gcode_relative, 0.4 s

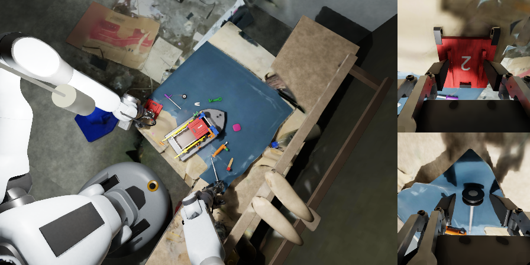R 475 -192 31, 46 0 -89, -85 26 -45, 56. L 398 321 3, 18 9 -98, -43 90 0, 55. Camera 463 -40 1087, 8 11 -99, 81 -59 0

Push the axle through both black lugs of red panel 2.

T1 G91 G1 X3.6 Y0.5 Z-7.5 A-0.1 B0.0 C0.1 S54.5
T2 G91 G1 X0.0 Y0.0 Z0.0 A0.0 B0.0 C0.0 S13.8
